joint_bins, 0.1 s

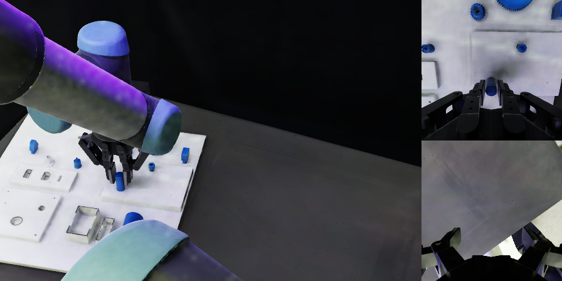R joints -204 -117 116 -89 -90 18, 328 -248 311, -1 1 -100, -67 -75 0, 85. L joints -188 -78 126 -138 -90 -18, 466 315 56, 0 0 -100, 16 -99 0, 20. Camera -317 -148 911, 71 26 -66, 34 -94 0

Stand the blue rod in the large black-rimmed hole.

128 128 128 128 128 128 255 128 128 128 128 128 128 0
